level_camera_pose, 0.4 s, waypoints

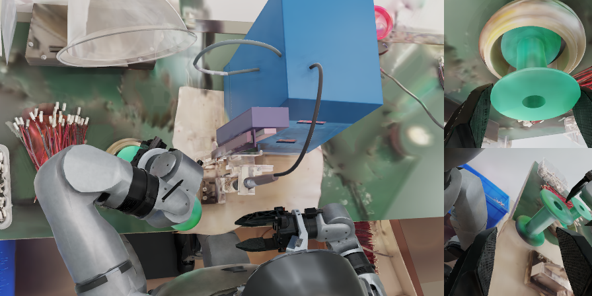R 278 772 -34, -96 24 -11, -24 -58 78, 49. L 87 789 86, -27 95 18, -51 2 -86, 63. Camera 852, 29 94 15, 95 -30 0
R570693241404524489476442578049 L522697271473595518449502414063

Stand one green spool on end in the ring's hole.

R570693241404524489476442578050 L521699271473595518449502414021
